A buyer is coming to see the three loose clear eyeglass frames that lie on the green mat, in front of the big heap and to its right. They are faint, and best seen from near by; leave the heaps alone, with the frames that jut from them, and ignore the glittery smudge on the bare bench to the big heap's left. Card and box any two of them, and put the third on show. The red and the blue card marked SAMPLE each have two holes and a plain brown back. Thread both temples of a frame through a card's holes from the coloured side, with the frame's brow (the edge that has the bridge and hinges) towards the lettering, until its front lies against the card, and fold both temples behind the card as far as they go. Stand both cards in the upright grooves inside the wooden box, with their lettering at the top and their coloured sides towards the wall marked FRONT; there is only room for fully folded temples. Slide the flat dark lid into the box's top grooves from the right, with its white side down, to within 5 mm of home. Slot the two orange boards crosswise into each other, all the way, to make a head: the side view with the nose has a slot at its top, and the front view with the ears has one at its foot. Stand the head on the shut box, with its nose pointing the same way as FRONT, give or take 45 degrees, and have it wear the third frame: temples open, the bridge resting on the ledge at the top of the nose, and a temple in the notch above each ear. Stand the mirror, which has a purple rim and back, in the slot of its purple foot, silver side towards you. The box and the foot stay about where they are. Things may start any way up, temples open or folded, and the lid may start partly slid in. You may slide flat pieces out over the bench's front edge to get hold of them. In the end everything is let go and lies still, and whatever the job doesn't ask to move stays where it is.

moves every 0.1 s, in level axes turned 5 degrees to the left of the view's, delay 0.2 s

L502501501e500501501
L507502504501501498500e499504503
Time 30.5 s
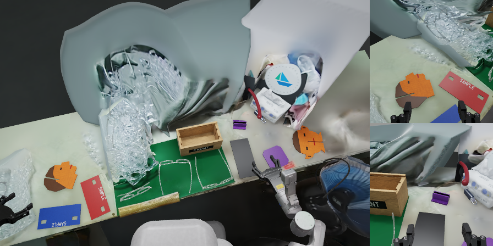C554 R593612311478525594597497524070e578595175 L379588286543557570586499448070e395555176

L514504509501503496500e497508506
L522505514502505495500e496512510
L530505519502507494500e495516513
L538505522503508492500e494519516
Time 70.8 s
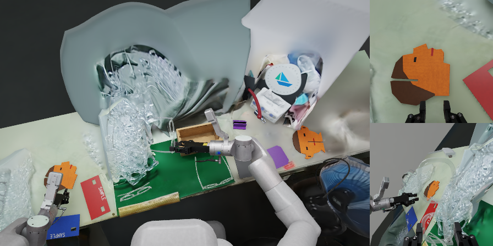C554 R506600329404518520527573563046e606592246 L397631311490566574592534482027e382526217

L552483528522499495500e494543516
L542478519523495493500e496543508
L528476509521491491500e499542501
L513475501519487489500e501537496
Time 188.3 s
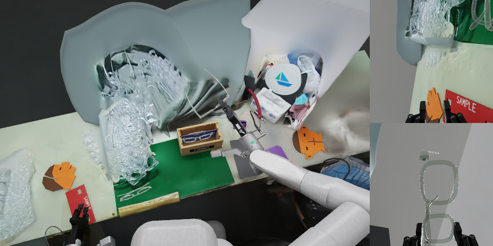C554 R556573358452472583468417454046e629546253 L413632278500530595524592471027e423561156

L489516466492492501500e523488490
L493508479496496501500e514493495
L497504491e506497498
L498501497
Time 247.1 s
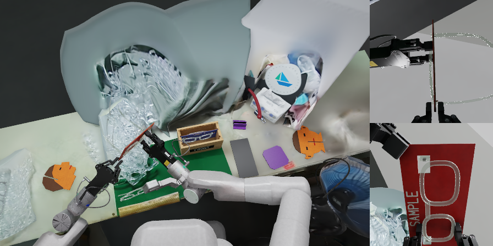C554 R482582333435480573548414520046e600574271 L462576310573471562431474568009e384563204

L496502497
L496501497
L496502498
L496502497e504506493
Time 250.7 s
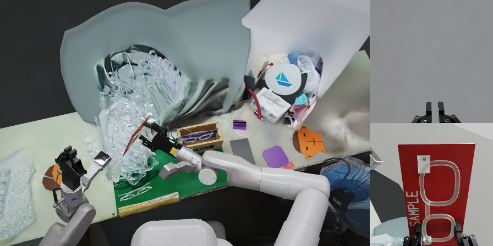C554 R483566333419481556551429549046e610565269 L445517299529412537421499562009e389576206

L526524515498503525500e485475509
L540549526496505543500e477455516
L537566529495507551500e477445523
L524566526495508547500e482448526
L510545517496506531500e490464520
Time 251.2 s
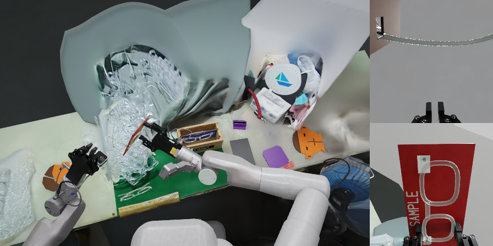C554 R483566333419481556551429549046e610565269 L459535306572440535437464568009e384566211

L502519508498502513500e496484509
L500505502499501503500
hold
hold
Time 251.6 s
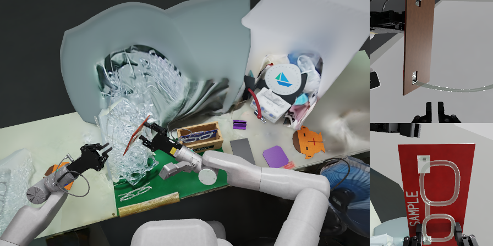C554 R483566333419481556551429549046e610565269 L461546311587463532452451573009e380555216

hold
hold
Le503514496
Le506528493
L499497501e509535492
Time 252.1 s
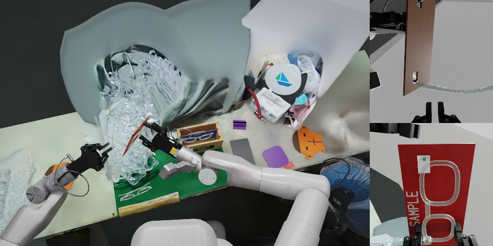C554 R483566333419481556551429549046e610565269 L462547310588464532453451574009e381557216

L500497501e512537493
L501498500e514541494
L502499500e518543495
L502498500
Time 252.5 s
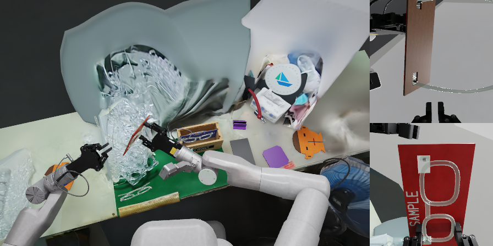C554 R483566333419481556551429549046e610565269 L461546311587464533452451573009e383566213

L502499500
L503501499
L502502500
hold
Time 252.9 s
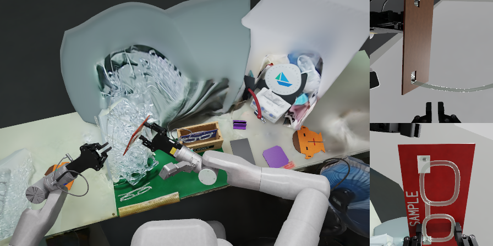C554 R483566333419481556551429549046e610565269 L461546311587463533452451573009e386573213

hold
hold
hold
hold
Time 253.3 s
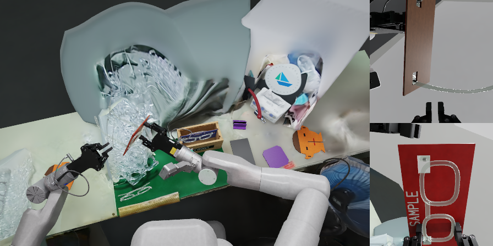C554 R483566333419481556551429549046e610565269 L461546311587463532452451573009e387575213

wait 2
L503496503
L506492507499499499500
L508490508
L508491506
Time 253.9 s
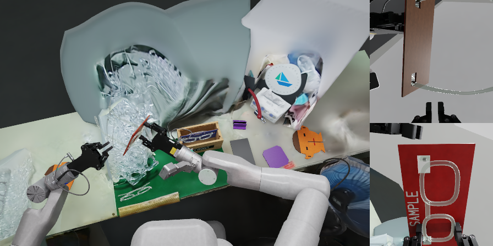C554 R483566333419481556551429549046e610565269 L463544313586463534451452573009e387575214

L506497508500500500491
L504504511500500500491
L502507513
L502505511
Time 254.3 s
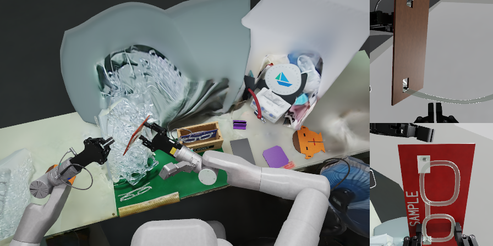C554 R483566333419481556551429549046e610565269 L465544316587463534451453573000e387575218

L503505509
L503507509
L503509510
L503509510
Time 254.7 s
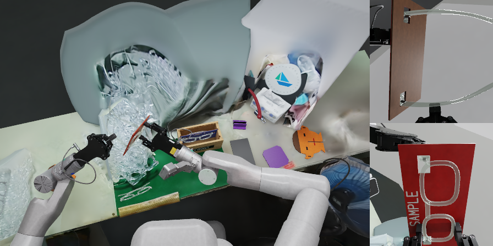C554 R483566333419481556551429549046e610565269 L466547320587463534451452573000e388577222

L505508509
L507508507
L508509507
L508509507
